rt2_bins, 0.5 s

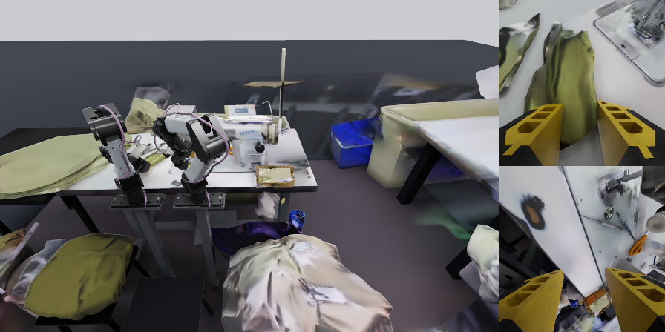R 143 -78 109, 34 -21 -92, 88 -26 39, 55. L 232 172 23, 61 -34 -72, -53 -85 -4, 37. Camera -680 -323 712, 79 -2 -61, -2 -100 0

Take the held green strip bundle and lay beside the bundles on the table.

0 128 136 119 102 139 169 107 128 129 128 128 127 128 184
